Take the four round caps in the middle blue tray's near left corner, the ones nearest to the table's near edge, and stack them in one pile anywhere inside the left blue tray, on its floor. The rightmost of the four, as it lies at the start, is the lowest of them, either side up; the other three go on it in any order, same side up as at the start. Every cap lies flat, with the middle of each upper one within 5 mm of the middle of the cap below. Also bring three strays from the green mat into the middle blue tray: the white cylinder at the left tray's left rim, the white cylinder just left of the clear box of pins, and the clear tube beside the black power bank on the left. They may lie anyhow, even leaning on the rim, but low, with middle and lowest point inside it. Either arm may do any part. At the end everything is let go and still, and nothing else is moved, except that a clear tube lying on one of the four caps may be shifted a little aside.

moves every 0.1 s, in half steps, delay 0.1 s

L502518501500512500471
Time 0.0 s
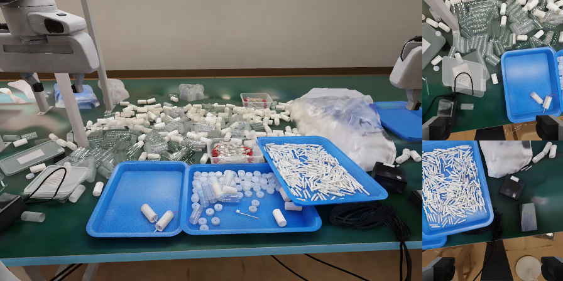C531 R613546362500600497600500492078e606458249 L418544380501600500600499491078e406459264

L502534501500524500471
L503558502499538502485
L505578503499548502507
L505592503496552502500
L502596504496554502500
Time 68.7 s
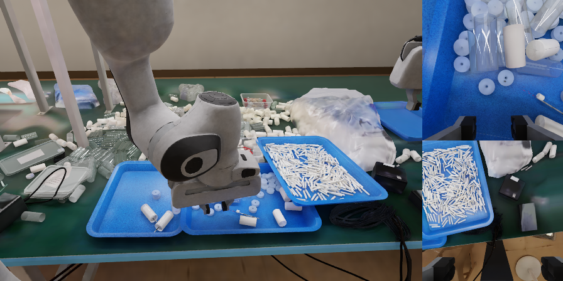C531 R613546362500600497600500492078e606458249 L504609355500600505598499522032e453466313

L497500498
hold
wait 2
L495504509499512502500
L491508520499524502500
L486514529499536502500
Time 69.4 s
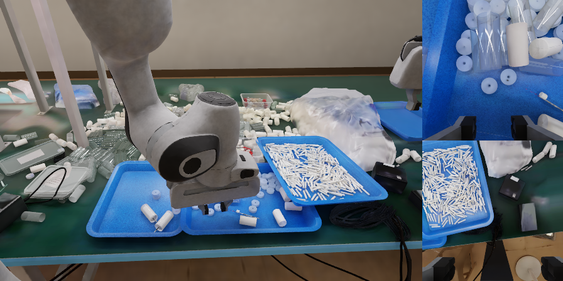C531 R613546362500600497600500492078e606458249 L504609354499600505598500520032e452466314

L483522534500542500500
L488520528500532500500
L494528522501522498500
L498534515501514498500
L502538513501510498500
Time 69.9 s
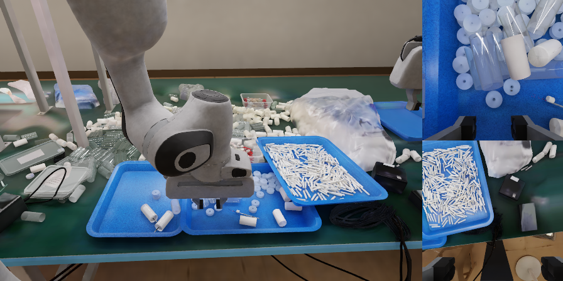C531 R613546362500600497600500492078e606458249 L501610358499600504600501502032e451466317

L501542514503508499500
L501542514503506499500
L504542514503506499500
L506542513
L508542514
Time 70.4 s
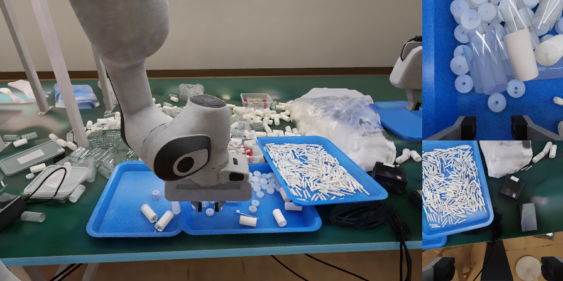C531 R613546362500600497600500492078e606458249 L500613358499600504600501500032e452468319

L508538514
L509532517
L511528518
L512526516
L513524517
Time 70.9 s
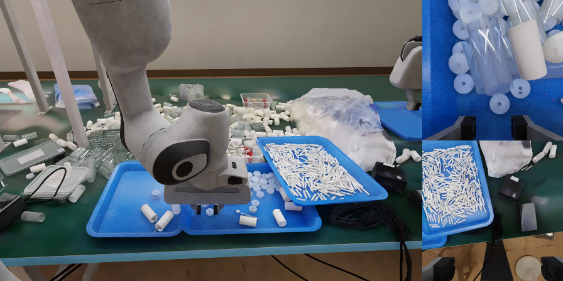C531 R613546362500600497600500492078e606458249 L499615358499600504600501500032e454469320

L513524517
L510524515
L507522511
L504514505
L503506499
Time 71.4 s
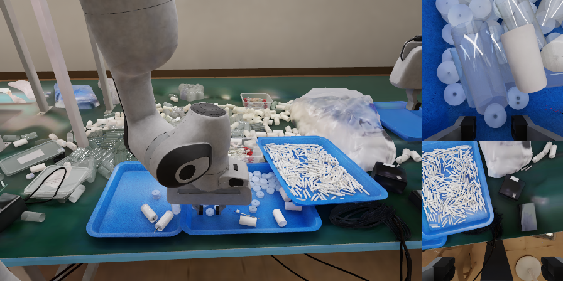C531 R613546362500600497600500492078e606458249 L501618360500600505600500497032e456471322

L501498498
L499492497
L499492497
L499492497
L499492497
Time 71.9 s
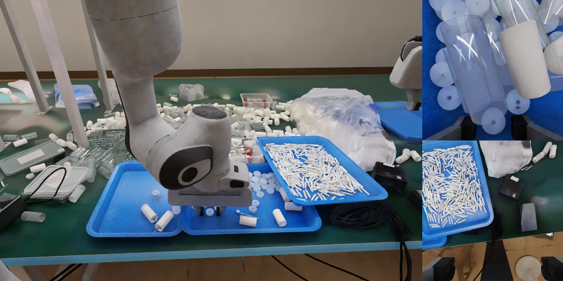C531 R613546362500600497600500492078e606458249 L501619360500600505600500498032e457472322

L499492497
L499492497
L499492497
L499492497
L498494496
L498496496
L496498495
L494498494
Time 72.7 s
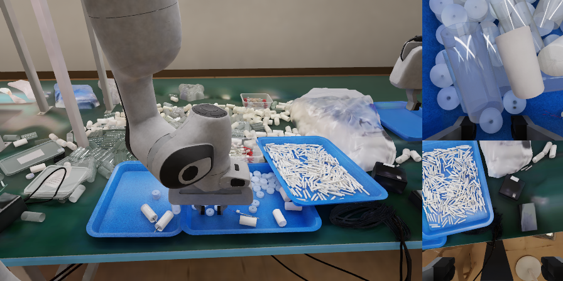C531 R613546362500600497600500492078e606458249 L502618361501600505600500498032e457472322

L494500494
L494500494499500502495
L496500495499500502495
L497498498500500500495
L498498499500500500495
L499498502500500500495
L499500502500500500495
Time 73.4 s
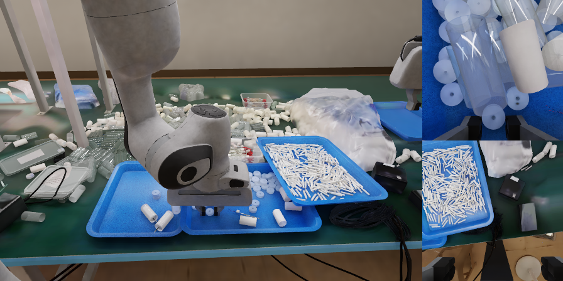C531 R613546362500600497600500492078e606458249 L501618360500600505600500498022e457472322

L499500502500500500495
L499500502500500500495
L499500502500500500495
L499484502500500500508
L499466502
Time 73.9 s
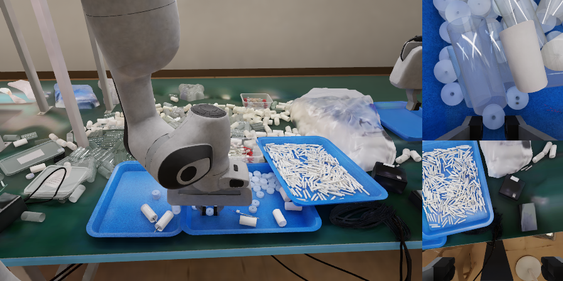C531 R613546362500600497600500492078e606458249 L501618360500600505600500498020e456471321

L499432502500508500500
L499402502500516500500
L473392510502530501500
L449390516502542501500
L419432527503544502500
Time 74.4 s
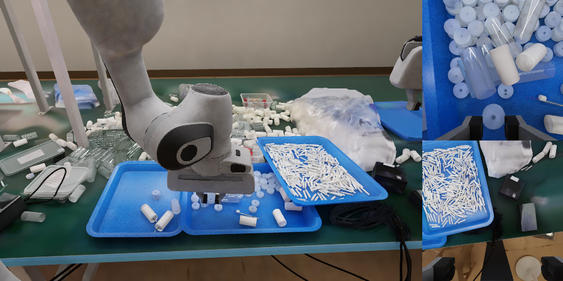C531 R613546362500600497600500492078e606458249 L501606361501600503599499490020e448465318

L405474533503544502500
L403508536503540502500
L403528539503538502500
L411536541504538500500
L422536538505536499500
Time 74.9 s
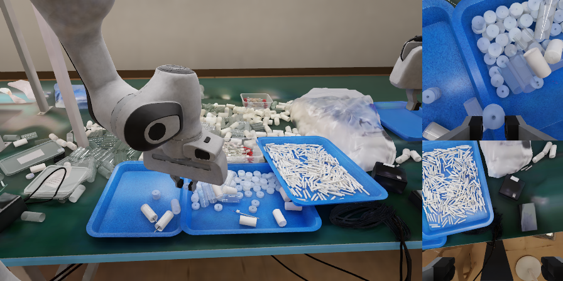C531 R613546362500600497600500492078e606458249 L485601365501600502593500464020e436459317

L427538538504534498500
L435540536504532498500
L444540532504528498500
L463536525504518498500
L474536522503514499500
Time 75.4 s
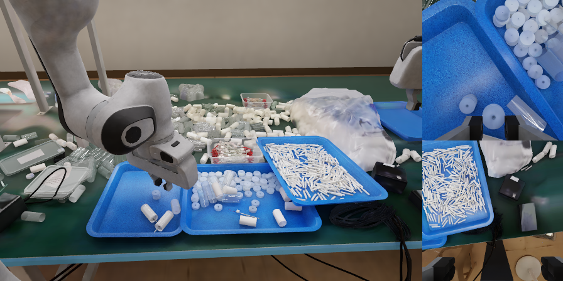C531 R613546362500600497600500492078e606458249 L470605371502600503584500446020e433459322

L480536518503514499500
L482534519503512499500
L483534520503510499500
L484532519503510499500
L491528516501506498500
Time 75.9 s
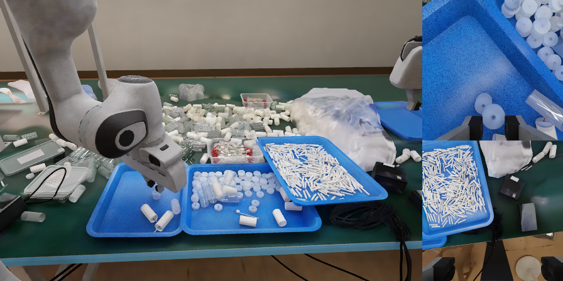C531 R613546362500600497600500492078e606458249 L465607373502600503579500439020e433461326

L495530513
L497532512504502498500
L499536513
L500534512
L501532510
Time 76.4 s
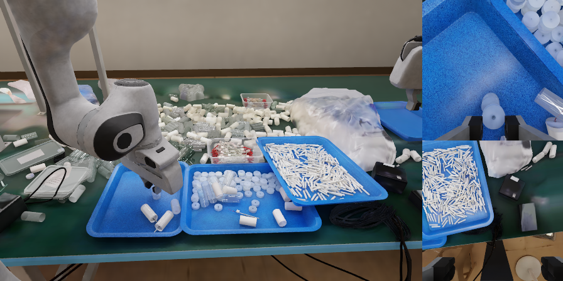C531 R613546362500600497600500492078e606458249 L463609373502600503578500438020e433461328

L503526511
L505522512
L505518512
L506518513
L505518512
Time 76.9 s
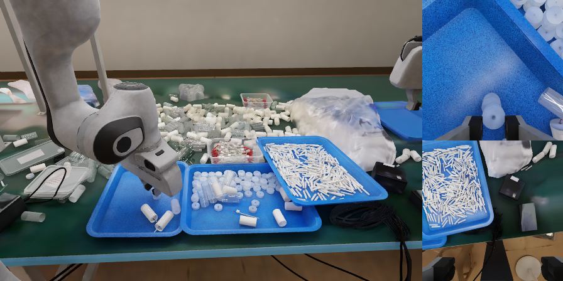C531 R613546362500600497600500492078e606458249 L463611373502600504578500438020e434463330

L504516509
L506510510
L505504507
L504500505
L504500505
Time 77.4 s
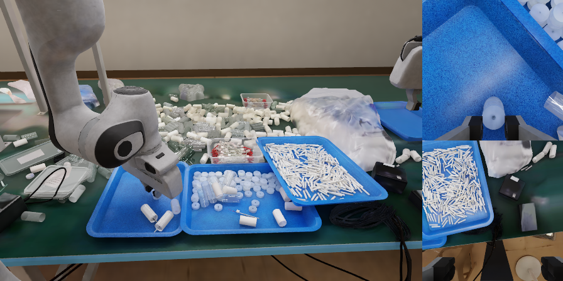C531 R613546362500600497600500492078e606458249 L463613374503600504578500438020e435464333

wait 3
L497498494
L493498492
L493498492
L493498492
L493498492
L493498492
L493498492
L493498492
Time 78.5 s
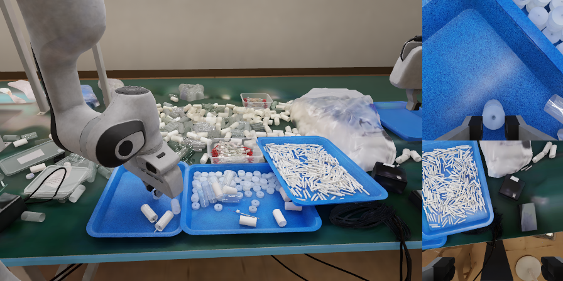C531 R613546362500600497600500492078e606458249 L464613375503600504578500437020e435465333

L493498492
L493498492
L493498492
L493498492
L493498492
